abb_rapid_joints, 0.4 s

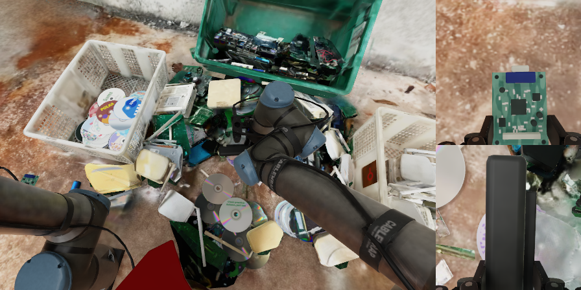R joints -44 -112 -105 -51 96 -59, 484 -41 78, -4 12 -99, 97 25 -1, 48. L joints 3 -85 -142 -42 76 88, 186 727 59, 27 1 -96, 7 -100 1, 57. Camera 154 11 773, 42 8 -90, 19 -98 0
T_ROB_R: MoveAbsJ [-44.5,-111.9,-104.7,-51.4,95.6,-58.8], vmax, fine, tool0;
T_ROB_R: g_MoveTo 47.9;
T_ROB_L: MoveAbsJ [2.6,-85.1,-142.1,-41.7,75.7,88.2], vmax, fine, tool0;
T_ROB_L: g_MoveTo 57.5;

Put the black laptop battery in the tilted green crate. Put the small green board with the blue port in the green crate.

T_ROB_R: MoveAbsJ [-48.5,-109.2,-94.8,-60.5,93.8,-60.3], vmax, fine, tool0;
T_ROB_R: g_MoveTo 7.9;
T_ROB_L: MoveAbsJ [2.6,-85.0,-142.1,-41.7,75.7,88.2], vmax, fine, tool0;
T_ROB_L: g_MoveTo 17.5;
